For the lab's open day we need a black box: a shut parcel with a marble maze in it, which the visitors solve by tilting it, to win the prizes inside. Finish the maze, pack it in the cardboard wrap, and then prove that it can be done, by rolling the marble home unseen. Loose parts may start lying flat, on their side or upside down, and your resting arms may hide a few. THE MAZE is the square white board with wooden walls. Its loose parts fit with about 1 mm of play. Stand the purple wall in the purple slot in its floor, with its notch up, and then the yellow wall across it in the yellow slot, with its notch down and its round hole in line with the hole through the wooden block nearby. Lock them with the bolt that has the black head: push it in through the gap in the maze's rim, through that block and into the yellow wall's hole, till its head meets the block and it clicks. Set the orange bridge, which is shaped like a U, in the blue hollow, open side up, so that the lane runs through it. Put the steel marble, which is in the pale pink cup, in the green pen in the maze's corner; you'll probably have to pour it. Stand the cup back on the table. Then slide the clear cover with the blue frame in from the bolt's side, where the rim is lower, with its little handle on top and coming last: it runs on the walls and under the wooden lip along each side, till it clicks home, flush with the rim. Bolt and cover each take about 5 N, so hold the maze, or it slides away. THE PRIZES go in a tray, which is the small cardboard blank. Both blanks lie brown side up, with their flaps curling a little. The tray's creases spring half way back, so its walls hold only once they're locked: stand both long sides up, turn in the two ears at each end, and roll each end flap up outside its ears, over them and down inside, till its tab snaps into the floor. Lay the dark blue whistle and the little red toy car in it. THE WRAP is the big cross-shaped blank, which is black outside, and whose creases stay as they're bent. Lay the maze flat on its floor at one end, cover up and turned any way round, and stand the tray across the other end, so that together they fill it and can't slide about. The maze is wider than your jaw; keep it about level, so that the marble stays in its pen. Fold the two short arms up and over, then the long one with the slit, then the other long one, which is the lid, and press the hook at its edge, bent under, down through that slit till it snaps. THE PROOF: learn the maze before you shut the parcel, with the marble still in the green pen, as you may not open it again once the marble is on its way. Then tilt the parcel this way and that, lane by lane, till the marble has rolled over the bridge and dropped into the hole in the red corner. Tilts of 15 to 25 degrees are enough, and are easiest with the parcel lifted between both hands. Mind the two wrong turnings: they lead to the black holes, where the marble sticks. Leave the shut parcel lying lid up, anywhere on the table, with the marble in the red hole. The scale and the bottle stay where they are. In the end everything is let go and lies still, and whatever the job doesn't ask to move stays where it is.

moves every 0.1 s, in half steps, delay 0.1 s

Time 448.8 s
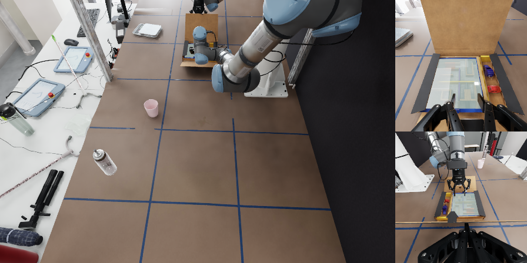C555 R499723635496575434400500506000 L502748584502584554600501495060

R499528468 L506506498
R499526470 L506506498
R499530472 L506506498
R499534472 L506506498
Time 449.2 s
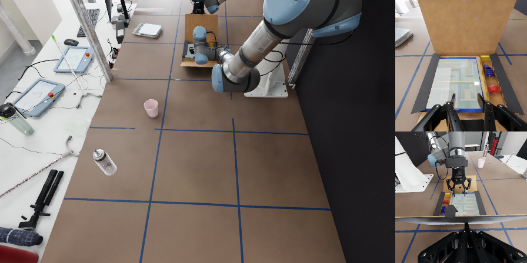C555 R499726631496575434400500506000 L502748584502584554600501495060

R499532476 L506506498
R499534476 L506506498
R499536476 L506506498
R499534480 L506506498
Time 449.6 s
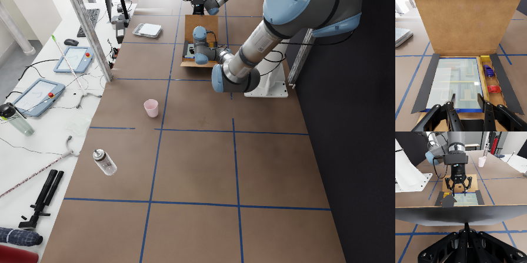C555 R498729628496575434400500506000 L502748584502584554600501495060

R499536478 L506506498
R499536478 L506506498
R499534480 L506506498
R499534482 L506506498
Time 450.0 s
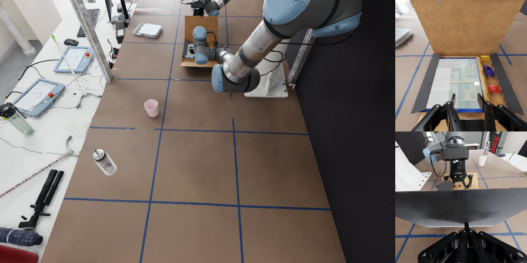C555 R498734625496575434400500506000 L502748584502584554600501495060

R499534484 L506506498
R499534486 L506506498
R500526490 L506506498
R500526492 L506506498
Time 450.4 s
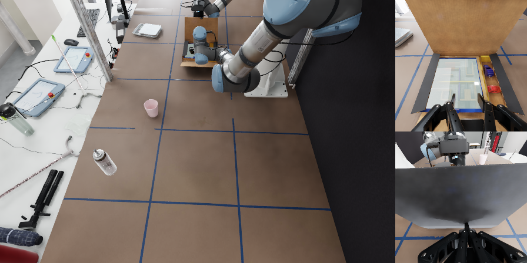C555 R498738624496575434400500506000 L502748584502584554600501495060

R500524496 L506506498
R500524498 L506506498
R500524498 L506506498
R500522500 L506506498
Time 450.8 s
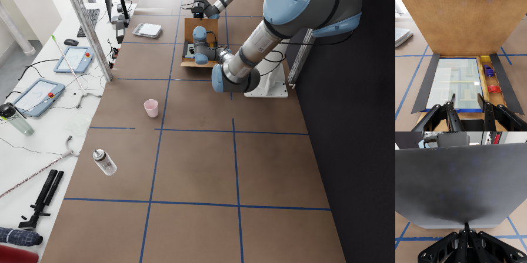C555 R498740623496575434400500506000 L502748584502584554600501495060

R500520500 L506506498
R500520500 L506506498
R500518500 L506506498
R502516500 L506506498
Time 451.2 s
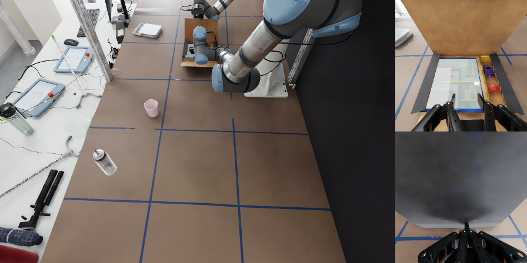C555 R498743623496575434400500506000 L502748584502584554600501495060

R502516500 L506506498
R502512500 L506506498
R500512500 L506506498
R500510500 L506506498
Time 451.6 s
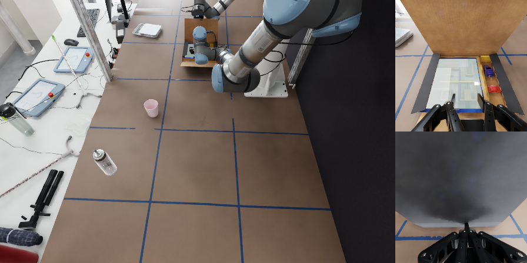C555 R498745623496575434400500506000 L502748584502584554600501495060

R500510500 L506506498
R500510500 L506506498
R500510500 L506506498
R500510500 L506506498
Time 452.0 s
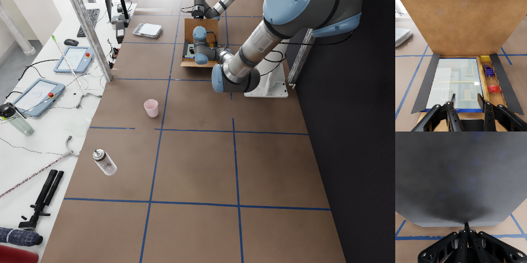C555 R498746623496575434400500506000 L502748584502584554600501495060

R500510500 L506506498
R500510498 L506506498
R500510498 L506506498
R502508498 L506506498
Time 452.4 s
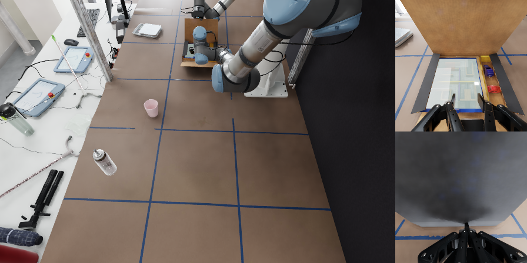C555 R498747623496575434400500506000 L502748584502584554600501495060

R502508500 L506506498
R502508500 L506506498
R500506500 L506506498
R500504500 L506506498
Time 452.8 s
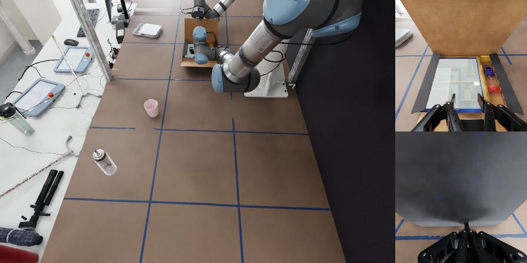C555 R498748623496575434400500506000 L502748584502584554600501495060

L506506498
L506506498
L506506498
L506506498
L506506498
L506506498
L506506498
L506506498
L506506498
L506506498
L506506498
L506494498498502498460
L506482498498502498460
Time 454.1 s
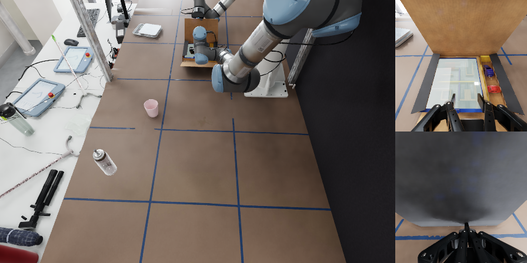C555 R498748623496575434400500506000 L502748584502584554600501495060

L506472498498502498460
L504460500
L502452502500500500460
L502448502500500500465
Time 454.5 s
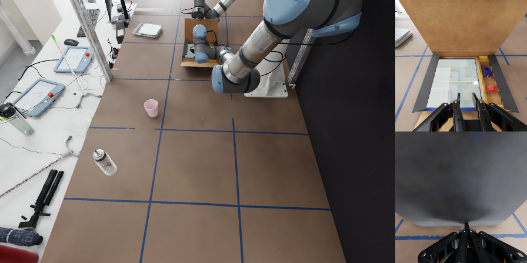C555 R498748623496575434400500506000 L503745584503585553600500494028

L502452502500500500479
L502464500500500500480
L500476500500500500486
L500486500
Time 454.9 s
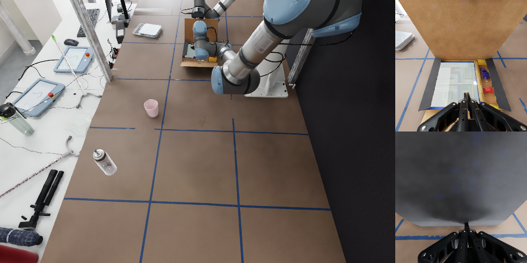C555 R498748623496575434400500506000 L503740584503585553600500494002

L500492500
L500494502
L502496502
hold
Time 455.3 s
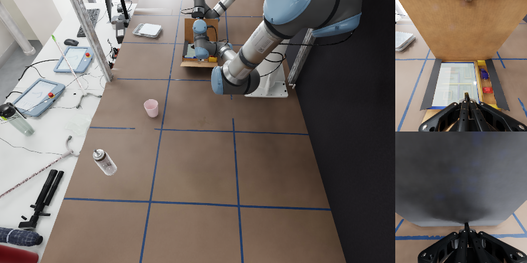C555 R498748623496575434400500506000 L503739584503585552600500495000

hold
L493496478504500500500
L475488423508500500500
L456472350516500499500
L445452284522500499500
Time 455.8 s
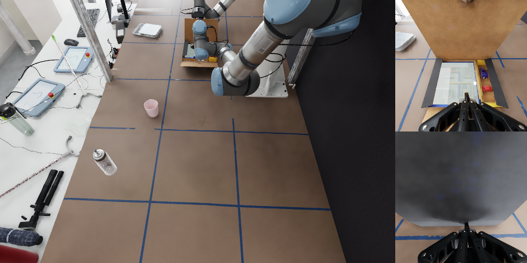C555 R498748623496575434400500506000 L502738581503584554600500494000

L448434254524500499500
L464444301520500499500
L477448339516500499500
L488464396510500500500
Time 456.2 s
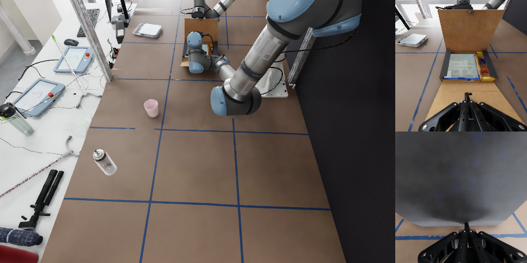C555 R498748623496575434400500506000 L496732556504579561600500494000

L493478438
L497488466
L497494484
L500496494
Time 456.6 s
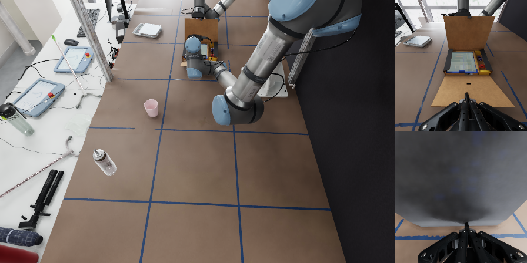C555 R498748623496575434400500506000 L495729546504577563600500494000

hold
hold
hold
L493516474502500500500
L483542425506500500500
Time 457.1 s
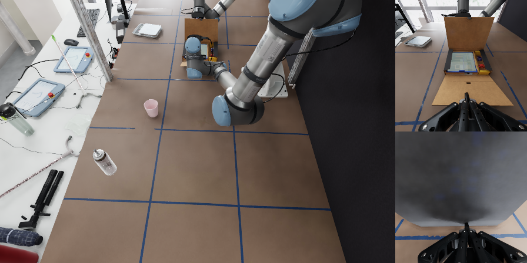C555 R498748623496575434400500506000 L495728545504577564600500494000

L478554399510500500500
L480550409508500500500
L485536433
L492522460
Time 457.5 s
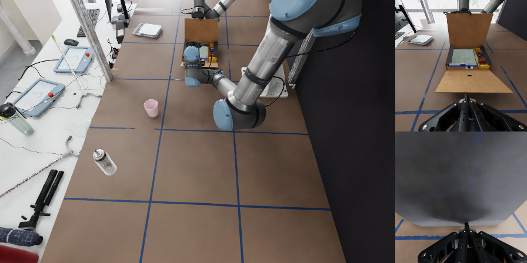C555 R498748623496575434400500506000 L493733536504575566600500494000

L495514480
L498508490
L498506496
hold
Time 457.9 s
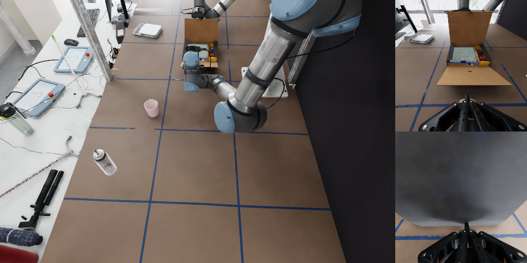C555 R498748623496575434400500506000 L492735533504574567600500494000

hold
hold
L502498504
L502496504
L502496504
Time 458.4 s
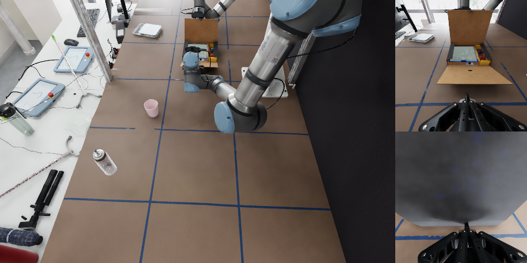C555 R498748623496575434400500506000 L492736532504574567600500494000

L502496504
L502496504
hold
hold
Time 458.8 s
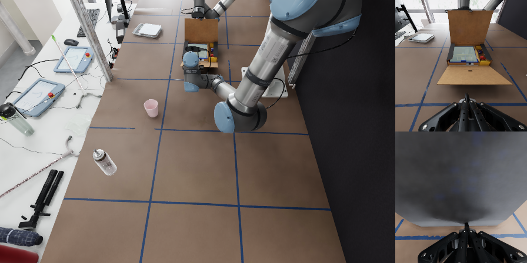C555 R498748623496575434400500506000 L492735532504574567600500495000

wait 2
L500512502
L500524506
L500526506
L500534506
L500538508
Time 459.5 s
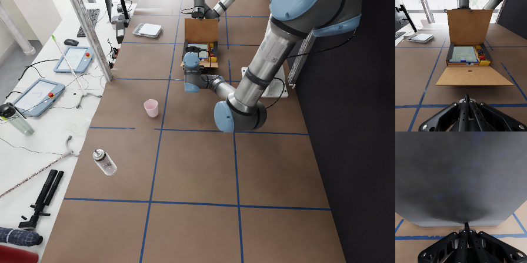C555 R498748623496575434400500506000 L492737533504574567600500494000

L498532508
L499526518
L499518526
L499512524
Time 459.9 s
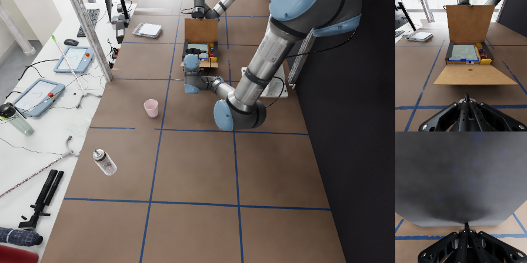C555 R498748623496575434400500506000 L492740535504574567600500494000

L501506530
L501504534
L501502530
L501498532
